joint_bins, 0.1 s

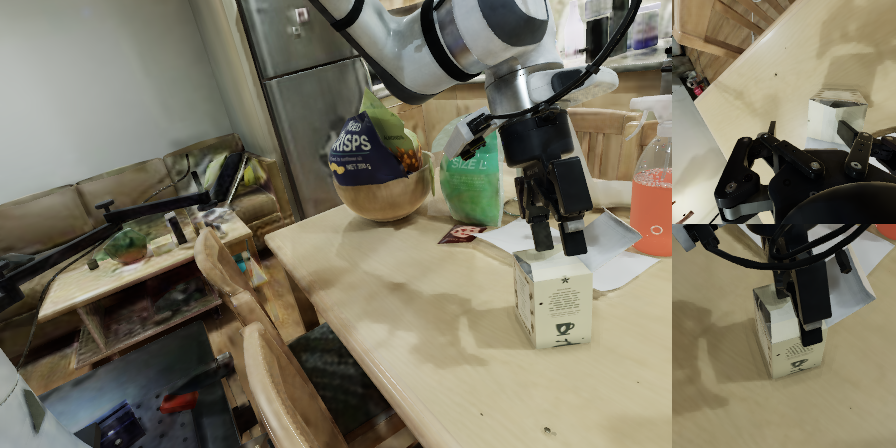R joints -13 38 11 -96 -33 116 47, 610 -120 140, -23 -36 -91, 48 76 -43, 88. Camera 229 -387 416, 35 85 -39, 86 -46 -23

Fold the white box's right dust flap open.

128 128 128 128 128 128 128 255
